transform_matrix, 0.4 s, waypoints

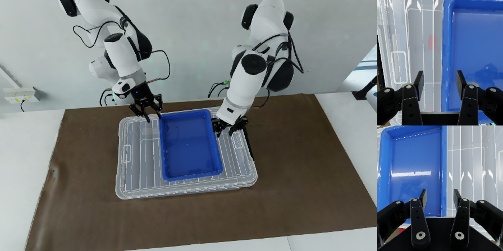R 465 -165 304, 42 29 -86, 4 -95 -30, 50. L 571 116 312, 6 -10 -99, 5 -99 11, 49. Camera 978 -64 1036, -53 5 -84, 9 100 0
right matrix: 0.906 0.044 0.421 0.465 -0.087 -0.954 0.288 -0.165 0.414 -0.298 -0.860 0.304; gripper: 0.050
left matrix: 0.997 0.055 0.056 0.571 0.060 -0.993 -0.104 0.116 0.050 0.107 -0.993 0.312; gripper: 0.049

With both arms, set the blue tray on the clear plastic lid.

right matrix: 0.909 0.041 0.414 0.465 -0.079 -0.960 0.267 -0.173 0.408 -0.276 -0.870 0.319; gripper: 0.049
left matrix: 0.998 0.049 0.041 0.566 0.053 -0.991 -0.119 0.115 0.034 0.121 -0.992 0.322; gripper: 0.050
